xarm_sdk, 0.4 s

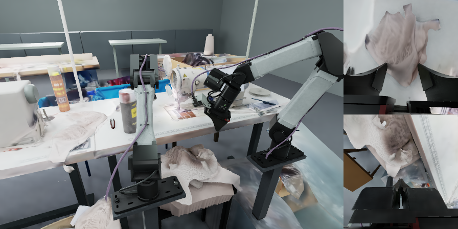R 177 -92 67, 29 26 -92, 85 -52 11, 0. L 595 139 39, 70 20 -69, 25 -97 -3, 86. Camera -394 322 480, 83 -31 -46, -35 -94 0
right.set_servo_cartesian([177.2, -92.1, 67.2, 172.9, -21.9, 61.2])
right.set_gripper_position(0)
left.set_servo_cartesian([594.9, 139.2, 38.7, -177.3, -46.6, 12.5])
left.set_gripper_position(844)

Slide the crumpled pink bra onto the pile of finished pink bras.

left.set_servo_cartesian([568.3, 114.4, 48.9, -179.4, -45.1, 16.2])
left.set_gripper_position(846)
